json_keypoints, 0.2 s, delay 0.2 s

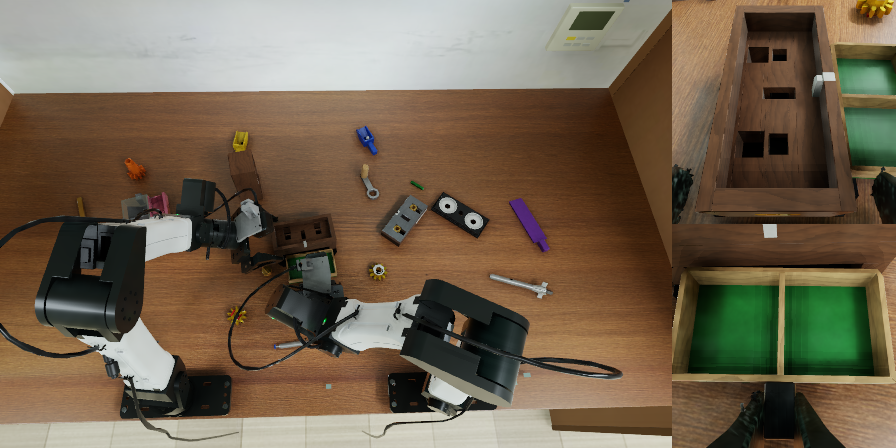R 212 -8 29, 65 11 -75, 16 -99 -1, 14. L 310 78 50, 14 -82 -55, -99 -17 0, 93. Camera -46 -36 878, 43 -2 -90, -2 -100 2
{"right": {"points": [133.3, -20.9, 119.1, 208.9, 9.0, 29.2, 214.2, -24.3, 28.9]}, "left": {"points": [293.4, 176.9, 116.2, 254.6, 68.8, 49.9, 365.9, 87.6, 50.3]}}

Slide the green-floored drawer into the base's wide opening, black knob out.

{"right": {"points": [135.0, -19.4, 113.9, 208.8, 5.1, 21.9, 212.6, -14.5, 21.9]}, "left": {"points": [295.3, 173.1, 111.4, 257.1, 66.0, 42.7, 369.2, 87.0, 42.2]}}
